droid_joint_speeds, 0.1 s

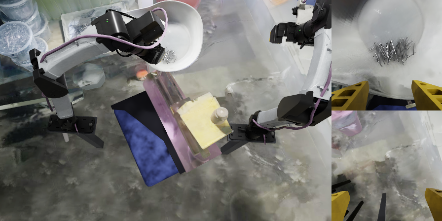R joints -13 78 97 -83 -6 -11, 279 -449 304, 45 -1 -89, -2 -100 0, 94. L joints -68 105 123 -81 -19 -31, 202 43 306, 47 -28 -84, -53 -85 -1, 53. Camera -262 -20 969, 34 1 -94, 5 -100 1

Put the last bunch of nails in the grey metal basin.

[0.00, 0.00, 0.00, 0.00, 0.00, 0.00, 0.00, -0.01, 0.03, 0.06, -0.04, 0.00, 0.00, 0.43]
